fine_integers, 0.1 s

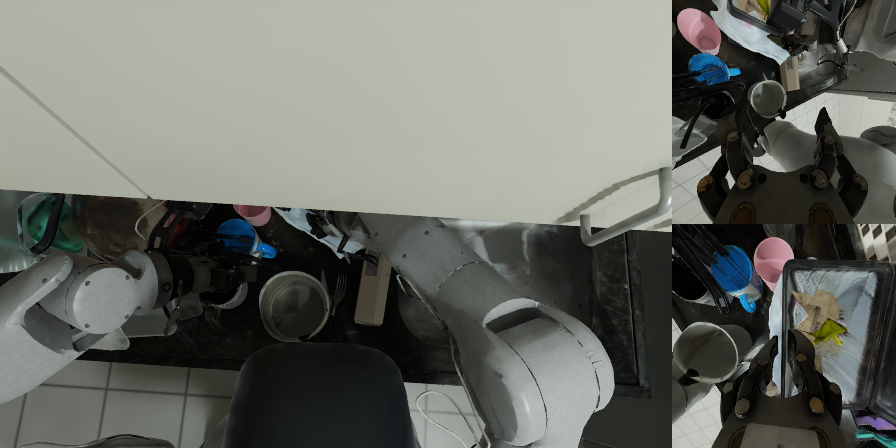R 440 42 182, 22 50 -84, 92 -40 0, 12. L 310 133 326, 30 -57 -76, -21 -82 53, 81. Camera 181 -17 1112, 25 2 -97, 7 -100 0
43962,4223,18226,-22944,-15110,-6851,1203,31019,13285,32648,24910,-1497,4793,8148

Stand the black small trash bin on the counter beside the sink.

43875,4315,18025,-22946,-15108,-6803,0,31017,13285,32643,24902,-1496,4802,8212
